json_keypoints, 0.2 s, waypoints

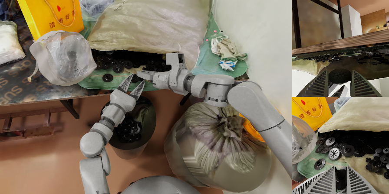R 744 84 78, 61 57 -55, 40 -82 -40, 20. L 731 101 49, 85 -51 -11, 52 85 12, 47. Camera 340 158 601, 47 -14 -87, -10 -99 10
{"right": {"points": [669.9, 16.2, 143.8, 735.4, 101.0, 86.0, 751.6, 67.8, 69.8]}, "left": {"points": [628.8, 162.0, 62.4, 748.6, 129.1, 53.5, 713.8, 72.5, 45.5]}}

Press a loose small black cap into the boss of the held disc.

{"right": {"points": [671.7, 14.0, 155.0, 741.0, 91.0, 93.4, 750.1, 72.1, 84.2]}, "left": {"points": [628.7, 161.9, 62.3, 745.1, 123.6, 52.4, 717.3, 78.2, 46.0]}}
